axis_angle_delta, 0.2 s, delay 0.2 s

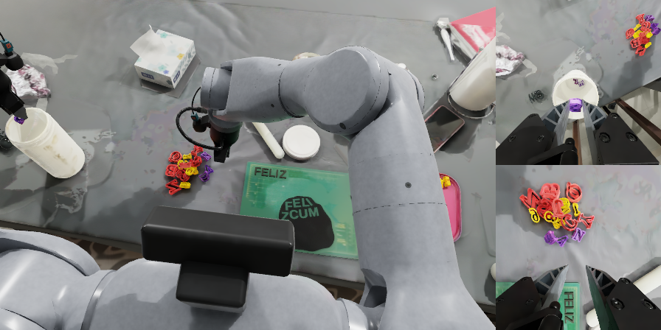R 415 82 62, 1 9 -100, 100 -2 1, 27. L 361 501 227, 0 0 -100, -53 -85 0, 19. Camera 5 -28 864, 42 5 -90, 12 -99 0

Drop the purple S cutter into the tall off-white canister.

right position: -0.1 9.7 -2.2; rotation: 0.08 -0.08 0.99 12.3; gripper: 2.7
left position: 0.0 0.0 0.0; gripper: 1.6
